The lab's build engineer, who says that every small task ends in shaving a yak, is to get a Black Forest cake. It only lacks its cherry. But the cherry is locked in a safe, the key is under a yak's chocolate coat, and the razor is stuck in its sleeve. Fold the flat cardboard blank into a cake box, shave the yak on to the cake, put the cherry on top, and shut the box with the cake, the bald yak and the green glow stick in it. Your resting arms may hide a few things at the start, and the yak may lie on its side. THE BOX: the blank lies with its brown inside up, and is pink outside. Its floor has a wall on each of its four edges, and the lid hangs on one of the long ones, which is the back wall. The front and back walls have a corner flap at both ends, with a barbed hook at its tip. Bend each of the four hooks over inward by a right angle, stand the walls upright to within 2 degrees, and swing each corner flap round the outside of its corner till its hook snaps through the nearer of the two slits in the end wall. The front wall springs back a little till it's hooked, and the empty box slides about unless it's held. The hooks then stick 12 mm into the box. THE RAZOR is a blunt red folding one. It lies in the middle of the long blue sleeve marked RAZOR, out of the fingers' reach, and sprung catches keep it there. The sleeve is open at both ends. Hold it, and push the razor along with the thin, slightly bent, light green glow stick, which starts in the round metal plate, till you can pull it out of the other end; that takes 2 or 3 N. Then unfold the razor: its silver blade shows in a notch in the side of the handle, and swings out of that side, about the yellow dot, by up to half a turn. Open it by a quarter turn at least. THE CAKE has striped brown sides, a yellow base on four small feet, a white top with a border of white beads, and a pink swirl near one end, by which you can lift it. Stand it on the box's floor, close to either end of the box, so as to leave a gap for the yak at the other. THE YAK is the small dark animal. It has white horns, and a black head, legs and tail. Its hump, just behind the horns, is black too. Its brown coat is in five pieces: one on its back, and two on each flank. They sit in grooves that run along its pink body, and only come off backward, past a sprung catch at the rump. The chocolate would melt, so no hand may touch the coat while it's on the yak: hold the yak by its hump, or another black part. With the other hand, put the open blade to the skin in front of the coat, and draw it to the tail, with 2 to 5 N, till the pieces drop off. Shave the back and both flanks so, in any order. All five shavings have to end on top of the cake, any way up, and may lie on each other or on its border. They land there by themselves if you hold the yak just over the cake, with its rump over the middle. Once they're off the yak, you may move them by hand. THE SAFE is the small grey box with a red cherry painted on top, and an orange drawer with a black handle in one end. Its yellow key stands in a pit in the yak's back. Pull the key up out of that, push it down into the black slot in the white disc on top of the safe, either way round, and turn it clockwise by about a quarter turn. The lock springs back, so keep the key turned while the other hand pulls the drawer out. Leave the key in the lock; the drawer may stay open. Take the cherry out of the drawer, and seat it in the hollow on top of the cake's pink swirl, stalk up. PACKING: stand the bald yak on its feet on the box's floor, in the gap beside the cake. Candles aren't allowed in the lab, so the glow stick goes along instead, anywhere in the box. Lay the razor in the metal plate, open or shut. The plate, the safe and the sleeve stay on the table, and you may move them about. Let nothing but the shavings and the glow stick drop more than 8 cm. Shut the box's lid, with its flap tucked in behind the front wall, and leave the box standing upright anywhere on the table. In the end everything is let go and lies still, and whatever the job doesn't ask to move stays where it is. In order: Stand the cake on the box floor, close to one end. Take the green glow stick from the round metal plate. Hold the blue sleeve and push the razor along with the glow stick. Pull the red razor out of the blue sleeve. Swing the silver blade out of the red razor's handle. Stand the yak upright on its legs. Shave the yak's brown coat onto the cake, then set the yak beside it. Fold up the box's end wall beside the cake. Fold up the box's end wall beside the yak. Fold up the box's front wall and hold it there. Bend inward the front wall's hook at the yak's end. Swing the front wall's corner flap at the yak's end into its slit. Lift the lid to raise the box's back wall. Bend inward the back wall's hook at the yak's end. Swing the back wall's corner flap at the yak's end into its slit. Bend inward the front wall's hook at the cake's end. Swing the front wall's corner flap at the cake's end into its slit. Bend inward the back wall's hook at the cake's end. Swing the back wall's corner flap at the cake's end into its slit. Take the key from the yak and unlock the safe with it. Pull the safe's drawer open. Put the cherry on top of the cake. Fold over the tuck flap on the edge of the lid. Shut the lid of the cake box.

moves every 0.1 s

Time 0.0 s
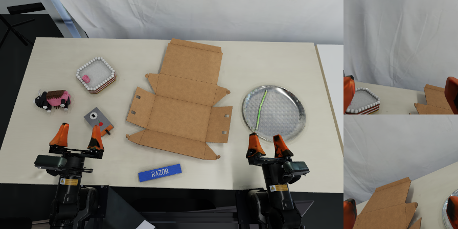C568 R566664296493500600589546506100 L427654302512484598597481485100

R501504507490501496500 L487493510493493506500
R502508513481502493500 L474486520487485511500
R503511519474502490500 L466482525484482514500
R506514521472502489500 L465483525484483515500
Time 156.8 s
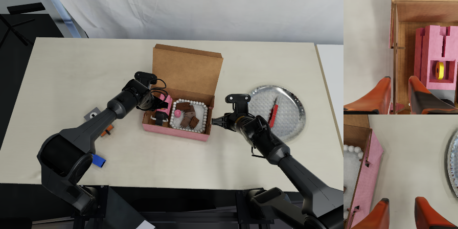C568 R548691319496587549600502503030 L473698337505597524598500480020

R502500490502493494500 L549481494489499500500
R500500497501497498500 L543502496489499501491
R499500499 L525513499490498502491
R499500500501499500500 L506506503496498502495
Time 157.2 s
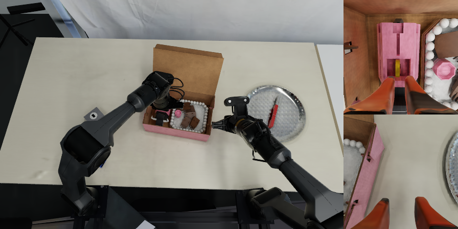C568 R548690319497587549600499507030 L485700334502599512598500478012

R498499501 L498495508501498500500
R497499500 L497488508503499499500
R497499500 L498487507503499499500
R498499500 L498488507503499499500
R498499500 L498488507503498499500
R498499500 L498487507503498499500
R498499500 L498488507503498499500
R498499500 L498488507503499499500
R498499500 L498487507503499499500
L498487507503499499500
L498488507503498499500
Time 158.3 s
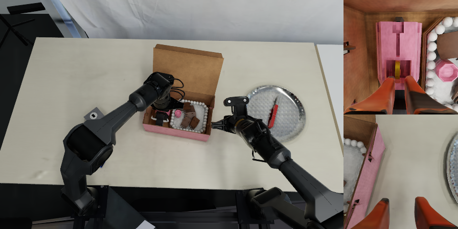C568 R548690319497587550600499508030 L485701334502599511598501478011

L498487507503498499500
L498487507503499499500
L498488507503499499500
L498488507503499499500
L497488511503499499500
L496489515
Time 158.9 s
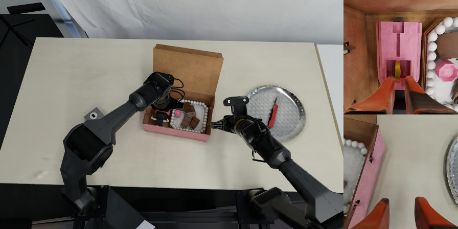C568 R547690319497586550600499508030 L485701335502599511598501478011

L496492515
L497495513
L498491511
L500485510503499499500
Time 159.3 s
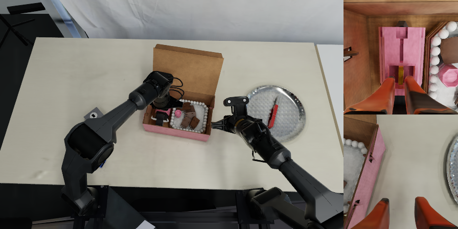C568 R548690319497586550600499508030 L485702336501599511598501478011

L500484510503499499500
L499485509503499499500
L497488507
L497489507
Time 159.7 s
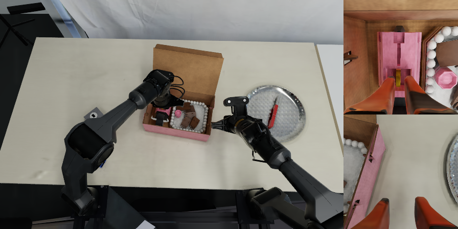C568 R548690319497586550600499508030 L486701337502599512598500478011

L497489506
L496489506
L496489506
L497489506
L496489506
L496489506
L497489506
L496489506
L497489506
L496497506502498500500
L495505507502497500500
L495509507502497500500
L496509509502498500500
L497501510503498500500
